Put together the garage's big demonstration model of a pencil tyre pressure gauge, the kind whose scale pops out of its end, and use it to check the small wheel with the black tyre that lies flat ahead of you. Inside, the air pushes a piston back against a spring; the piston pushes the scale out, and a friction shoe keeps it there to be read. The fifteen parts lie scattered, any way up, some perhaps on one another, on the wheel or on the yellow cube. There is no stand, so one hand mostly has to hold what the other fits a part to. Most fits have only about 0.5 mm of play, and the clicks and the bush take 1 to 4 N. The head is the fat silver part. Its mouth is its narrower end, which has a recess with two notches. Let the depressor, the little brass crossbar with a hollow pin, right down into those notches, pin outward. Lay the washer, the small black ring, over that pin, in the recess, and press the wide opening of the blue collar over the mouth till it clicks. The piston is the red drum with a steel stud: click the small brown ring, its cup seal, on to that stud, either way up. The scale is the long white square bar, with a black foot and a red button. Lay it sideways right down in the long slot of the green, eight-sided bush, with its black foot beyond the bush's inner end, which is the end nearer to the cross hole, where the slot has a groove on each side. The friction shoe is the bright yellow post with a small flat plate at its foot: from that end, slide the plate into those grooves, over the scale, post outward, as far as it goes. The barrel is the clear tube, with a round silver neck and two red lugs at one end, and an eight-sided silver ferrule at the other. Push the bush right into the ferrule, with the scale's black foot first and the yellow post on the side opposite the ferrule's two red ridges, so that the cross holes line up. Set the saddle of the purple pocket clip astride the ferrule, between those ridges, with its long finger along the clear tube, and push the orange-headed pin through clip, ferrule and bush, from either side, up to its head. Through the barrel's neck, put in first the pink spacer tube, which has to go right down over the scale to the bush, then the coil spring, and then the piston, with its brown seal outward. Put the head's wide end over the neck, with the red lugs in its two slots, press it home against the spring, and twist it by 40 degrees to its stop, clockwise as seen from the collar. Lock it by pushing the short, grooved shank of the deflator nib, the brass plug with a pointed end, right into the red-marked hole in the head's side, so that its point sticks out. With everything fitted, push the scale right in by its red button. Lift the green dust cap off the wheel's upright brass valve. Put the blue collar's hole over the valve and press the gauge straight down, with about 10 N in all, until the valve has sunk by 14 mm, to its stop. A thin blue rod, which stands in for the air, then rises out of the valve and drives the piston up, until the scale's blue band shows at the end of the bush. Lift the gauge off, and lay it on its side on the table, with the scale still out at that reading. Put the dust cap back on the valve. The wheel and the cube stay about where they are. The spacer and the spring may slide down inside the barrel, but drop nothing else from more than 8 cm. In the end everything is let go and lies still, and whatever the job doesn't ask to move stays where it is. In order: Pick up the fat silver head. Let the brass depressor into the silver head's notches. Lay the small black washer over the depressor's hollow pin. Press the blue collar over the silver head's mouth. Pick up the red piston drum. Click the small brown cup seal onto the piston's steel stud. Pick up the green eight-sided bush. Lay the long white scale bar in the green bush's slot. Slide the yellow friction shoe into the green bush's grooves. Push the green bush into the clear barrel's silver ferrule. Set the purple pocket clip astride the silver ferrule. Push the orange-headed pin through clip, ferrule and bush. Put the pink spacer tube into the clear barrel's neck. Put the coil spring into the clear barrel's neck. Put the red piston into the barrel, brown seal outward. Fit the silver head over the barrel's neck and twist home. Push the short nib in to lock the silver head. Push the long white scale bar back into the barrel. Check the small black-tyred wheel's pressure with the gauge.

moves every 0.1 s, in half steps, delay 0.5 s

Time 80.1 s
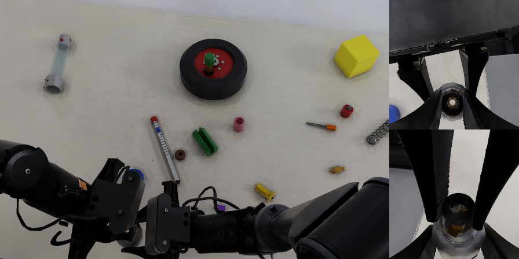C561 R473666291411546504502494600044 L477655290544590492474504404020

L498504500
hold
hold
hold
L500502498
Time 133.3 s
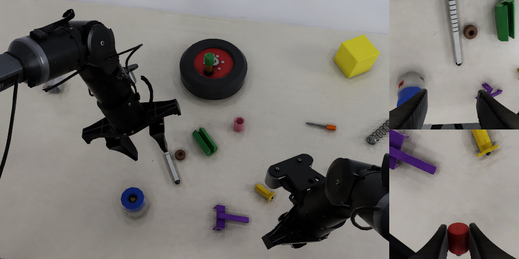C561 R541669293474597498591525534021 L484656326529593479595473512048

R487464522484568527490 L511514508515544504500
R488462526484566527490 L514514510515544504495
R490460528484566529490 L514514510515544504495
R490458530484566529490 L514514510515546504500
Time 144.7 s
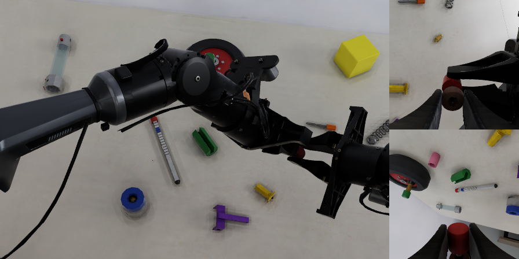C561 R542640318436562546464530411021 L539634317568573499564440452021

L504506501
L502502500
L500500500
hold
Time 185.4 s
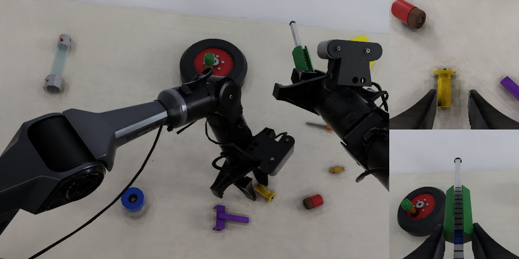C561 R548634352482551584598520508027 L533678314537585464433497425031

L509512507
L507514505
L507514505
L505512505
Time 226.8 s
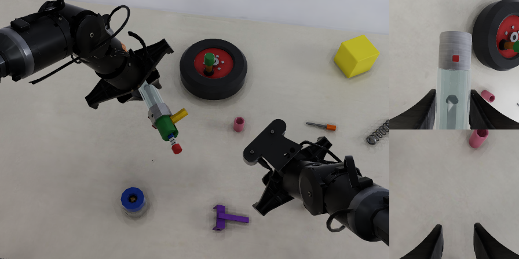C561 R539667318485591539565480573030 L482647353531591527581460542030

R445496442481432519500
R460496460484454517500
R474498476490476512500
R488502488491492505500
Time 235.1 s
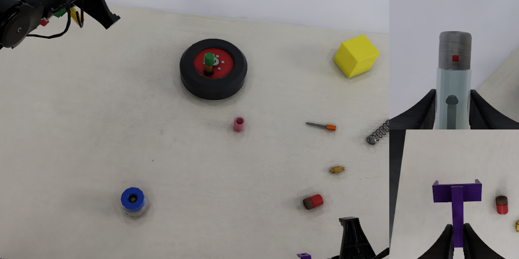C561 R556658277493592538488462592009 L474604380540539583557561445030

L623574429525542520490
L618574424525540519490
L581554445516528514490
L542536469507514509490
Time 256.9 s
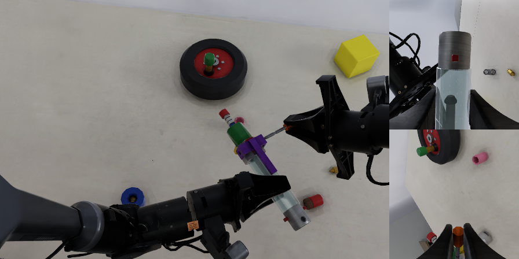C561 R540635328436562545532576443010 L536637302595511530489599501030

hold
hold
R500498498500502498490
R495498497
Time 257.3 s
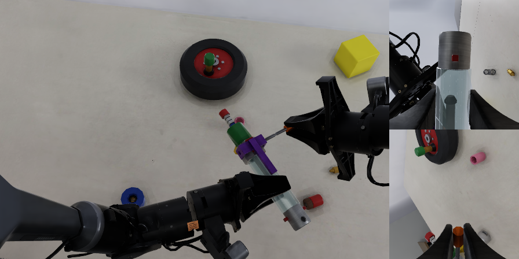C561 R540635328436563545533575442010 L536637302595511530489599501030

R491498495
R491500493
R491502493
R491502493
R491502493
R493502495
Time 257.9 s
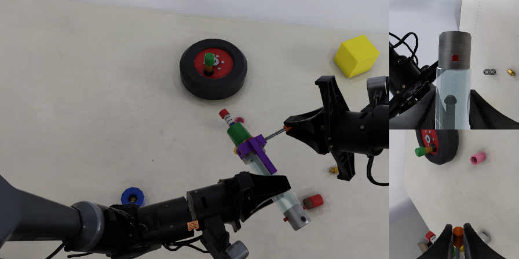C561 R540635328437563545533575442010 L536637302595511530489599501030

R498502498
hold
hold
R493500497
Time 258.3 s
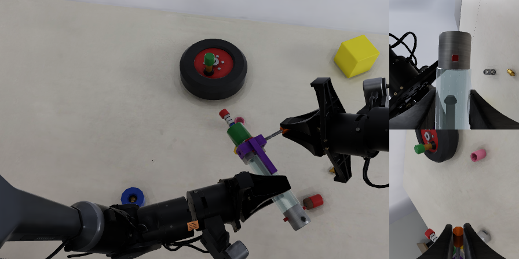C561 R538635327437563545534575442010 L536637302595511530488599501030

R489500494
R489500492
R486500490
R484500490499500504490
R485500492
R484498490
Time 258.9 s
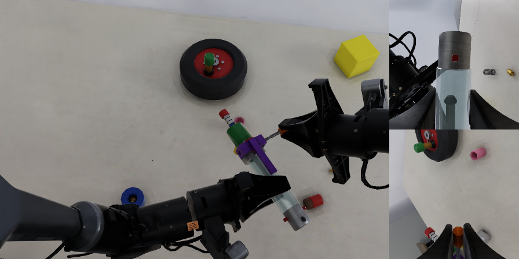C561 R537635326437563545534574442010 L536637302595511530488599501030

R484498490
R485498492
R484498490
R482498490
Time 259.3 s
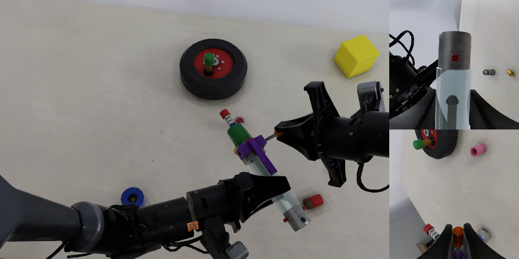C561 R536635325437563545533574442010 L536637301595511530488599501030

R484498490
R482498490
R482498490
R484498490
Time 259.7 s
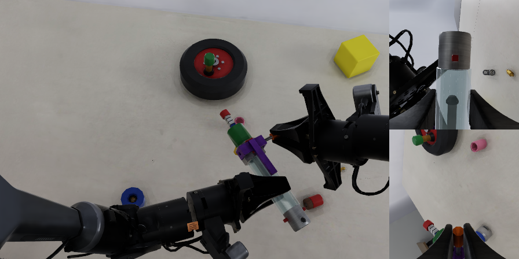C561 R534635324437563545533574442010 L536637301595511530488599501030

R484498490497498505490
R480498487495496505490
R478498485497496505490
R477498483497494507490
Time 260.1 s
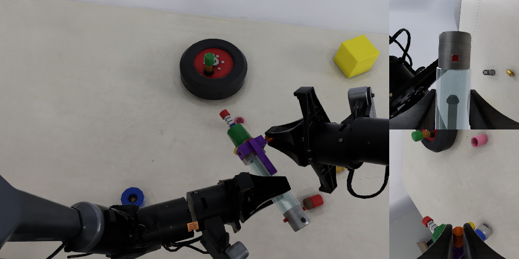C561 R532634323437563545533574442010 L536637301595511530488599501030

R479498483497494507490
R477498481495492507490
R479498483495492507490
R479498483495492507490
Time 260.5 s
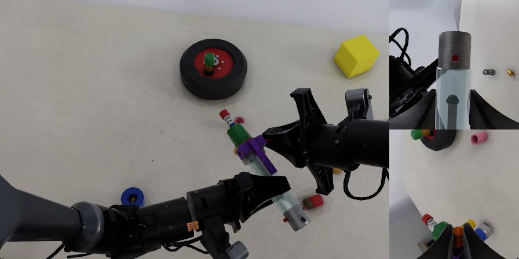C561 R530634322437563545533574441010 L536637301595511530488599501030

R479498483495492507490
R479498483495492507490
R477498483495492507490
R479498483495492507490
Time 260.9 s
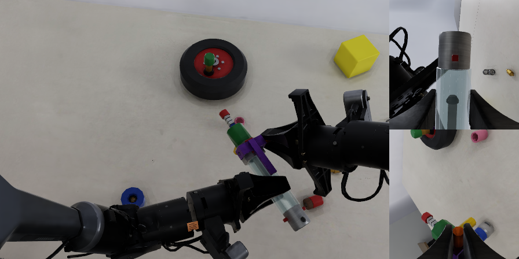C561 R530634322437563546532574441010 L536637301595511530488599501030

R481498483497492505490
R482498485497492505490
R489498492498494502514
R498498498502494500509
R497498496502494500505
R507498505
R507498503
R506498501
R527480490
R545462477
R539466478
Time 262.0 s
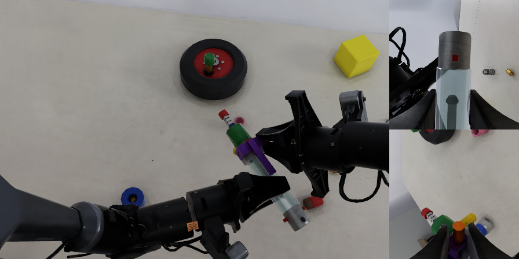C561 R529634321436563544533574442018 L536638301595511530488599501030

R531480493
R526492510503506495500
R527494518505508495500
R525494519505508493500
R525494520505508493500
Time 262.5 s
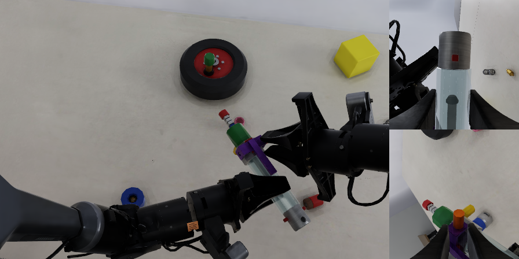C561 R530630316433562541533574442018 L536637302595511530488599501030

R521496517505508495500
R516498512503506495500
R509500509504504497500
R505500507
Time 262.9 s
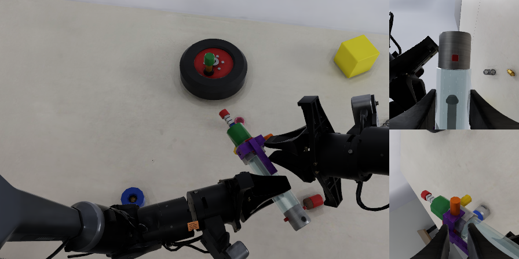C561 R531629315432562540533574442018 L536637302595511530489599501030

R503500504
hold
hold
hold
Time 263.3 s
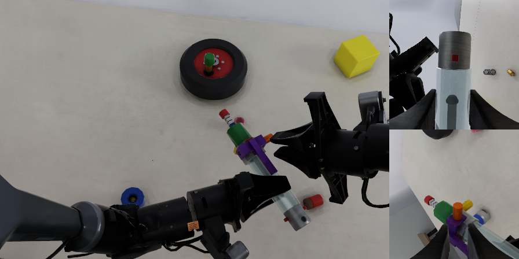C561 R533629316434562542533574442018 L536637302595511530489599501030

hold
R516542510499498480500 L473502494494496503490
R531582518498496458500 L448504488489492506490
R544608526501492441506 L425506487483488507490
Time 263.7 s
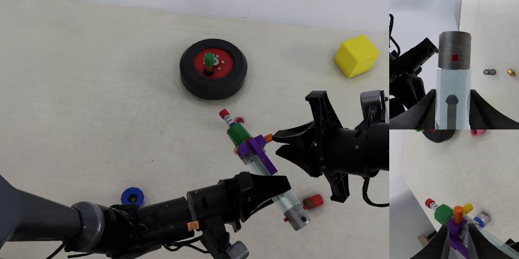C561 R533629317435563543534575442018 L536637302595511530489599501030

R549620527502486435506 L419506486481486507490
R547610527505482437507 L442506490486488504490
R543602528509478436500 L465504493492492503490
R535588531513472439505 L485502496
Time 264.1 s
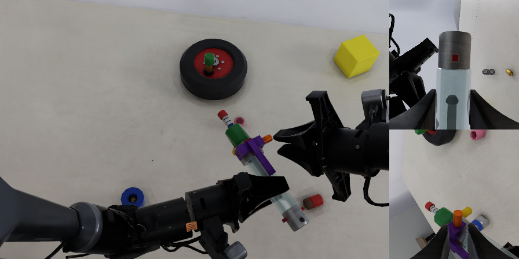C561 R536632319440567544540572444018 L533638301594513531487599499030

R530578536515470441500 L491500497
R520566539518466445505 L495500497
R510558543520462446500 L495500497
R496548543525458450505 L495500497
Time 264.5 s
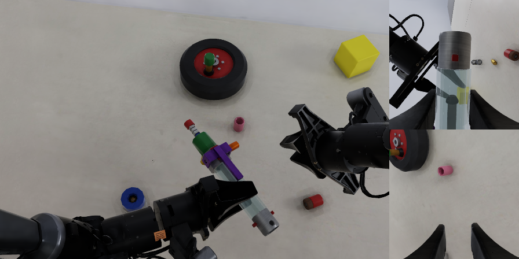C561 R543647323461581544563558449026 L523638299592517535485598491030

R484542545525456454500 L495502497
R468536543528452459506 L495502497
R456532543529450463500 L498502498
R441528537529448467500
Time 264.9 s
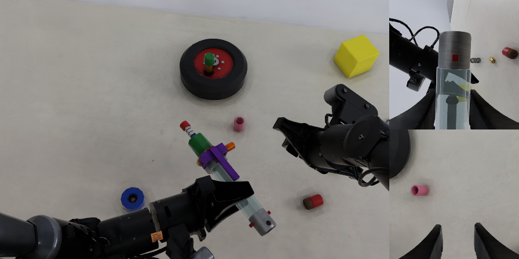C561 R547659331482586548588536469033 L522638299592517536485598490030

R430526533530446469500
R414524523531442475500
R405522516529442479500
R430518506519460489500
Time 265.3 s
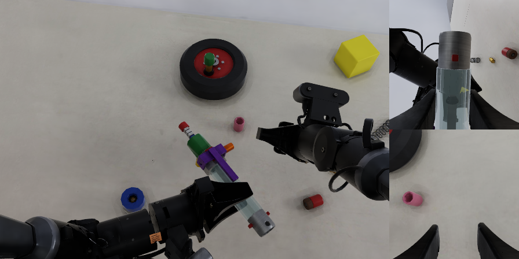C561 R544663339488580558598517496040 L522638299592518536485598490030

R459516498507478495500
R483514494500492498500
R493516491
R493514491
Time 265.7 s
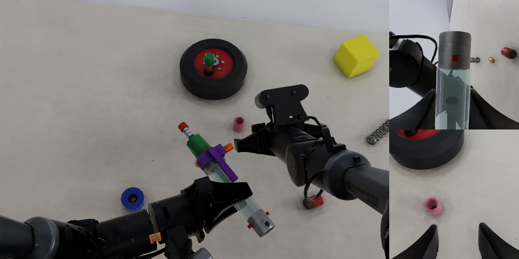C561 R533666345481571567596500528040 L522638299591518536485598490030

R493514493
R495512493
R497508494
R497504496
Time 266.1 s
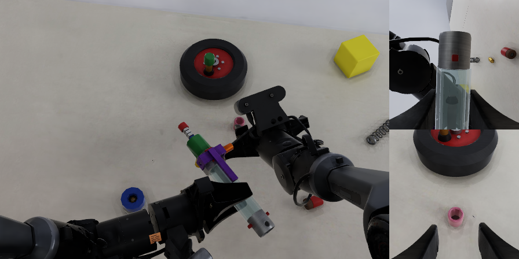C561 R528666345476569569593496536040 L522638299591518536485598490030

hold
hold
hold
hold
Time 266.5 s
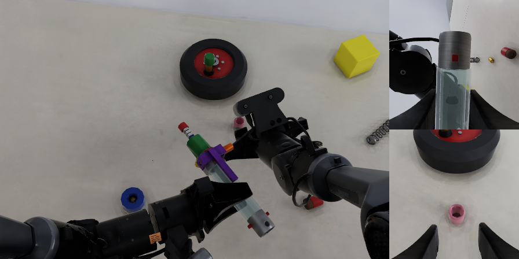C561 R528667344476570568593496537040 L522638299591518536485598490030

R496514515500500502500
R494524525501502504500
R491526532
R489516534
R491508532505500503500
R492506527505500503500
R493500519
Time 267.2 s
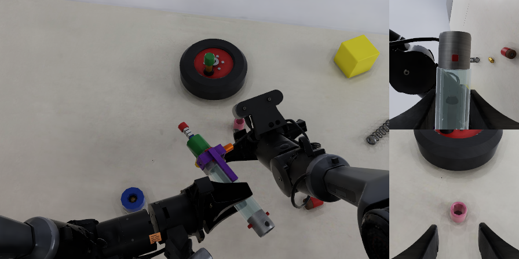C561 R527669345476570567593497537040 L522638299591518536485598490030

R495500519
R493500519
R491502522
R491502522
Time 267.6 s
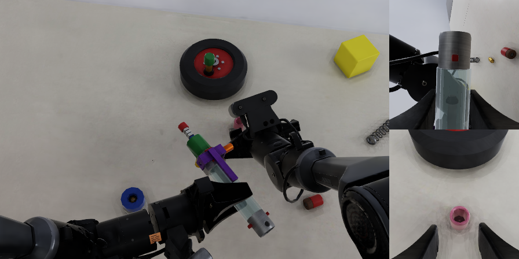C561 R526674348475570567593499536040 L522638299591518536485598490030

R494498517504500499487
R496494515504500499487
R498492512504500499466
R498490510504500501472
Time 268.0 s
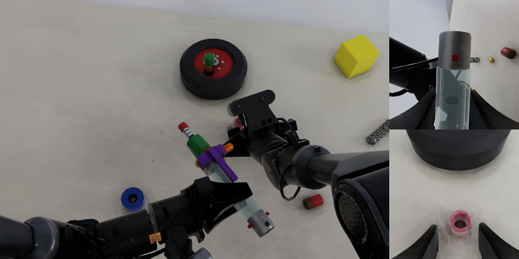C561 R525676350475570567593499536040 L522638299591518536485598490030

R498490510504500499479
R498490510504500499479
R499492508504500499479
R499496504
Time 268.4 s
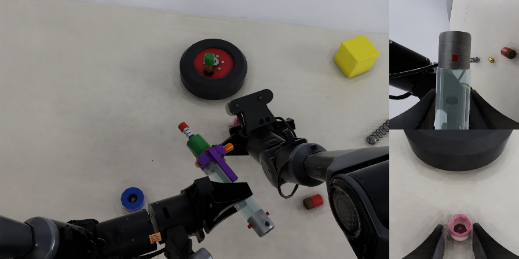C561 R525677351475570567593499536021 L522638299591518536485598490030

R500498502
hold
hold
hold
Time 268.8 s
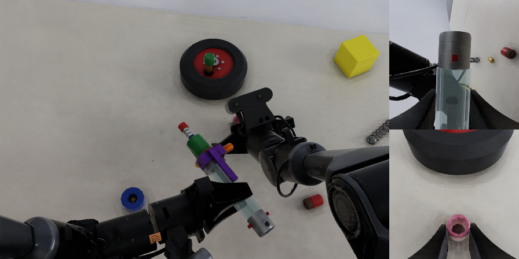C561 R525676352475569568593498536021 L522638299591518536485598490030

hold
R500500500500500500521
R500500500500500500521
R500500500498500500517
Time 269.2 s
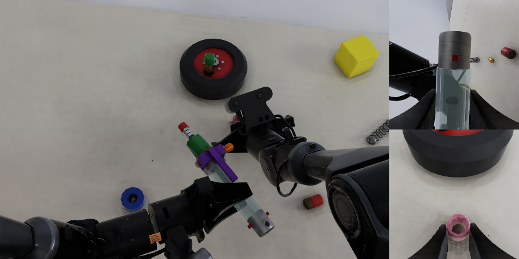C561 R525676352475569568593498536021 L522638299591518536485598490030

hold
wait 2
R499502496
R500502498
hold
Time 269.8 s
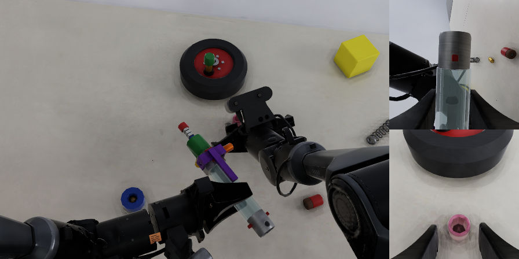C561 R524676353475568569593498536041 L522638299591518536485598490030

R499500504
R496500511
R496502513
R497504507500500498486
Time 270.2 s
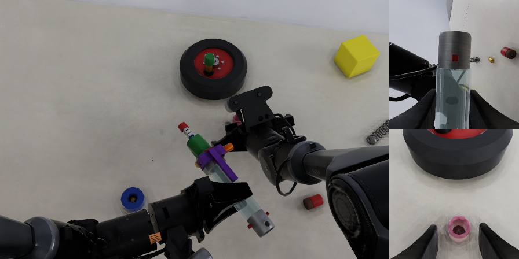C561 R524676352475568569593498536041 L522638299591518536485598490030

R498506502500500498486
R500506500500500498465
R502504500500500500472
R502504500500500500479
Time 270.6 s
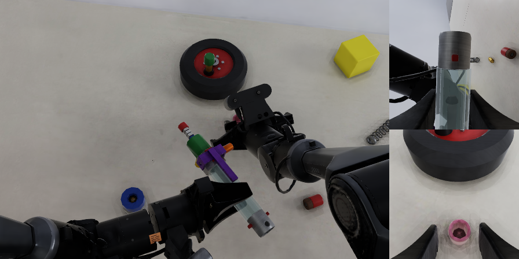C561 R524675354475568568593498536041 L522638299591518536485598490030

R502504500500502500479
R500502500500500500479
hold
hold
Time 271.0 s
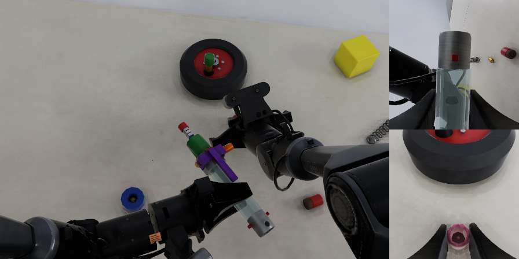C561 R524676354475569568593498536021 L522638299591518536485598490030

hold
hold
hold
hold
R506466501500502500490
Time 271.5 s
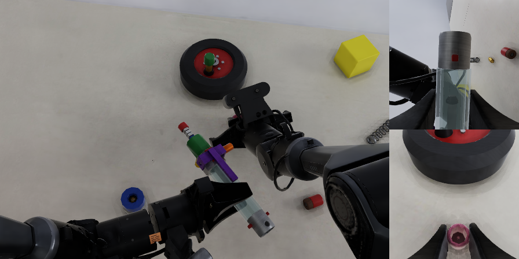C561 R524676354475568569593498536021 L522638299591518536485598490030

R511430504500506500490
R530398514499514504490 L507500509491498495490
R549372527501522508490 L517498518482494489490
R567362526500532512490 L534498539465486479490
R574362519498532514490 L545504556451480473490
R570362506496530517490 L547510572443476468490
R564360494495528521490 L543516583441474468490
R556358482495524523490 L537520587440474466490
